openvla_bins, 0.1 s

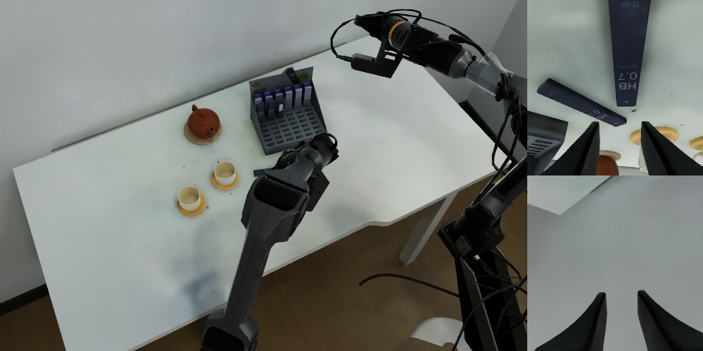R 268 -349 1160, -11 -46 88, -96 -18 -21, 26. L 29 -1 1282, -43 23 87, -52 73 -45, 32. Camera 1123, 0 -54 -84

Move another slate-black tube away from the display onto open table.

128 128 128 128 128 128 64 128 129 130 128 128 128 82
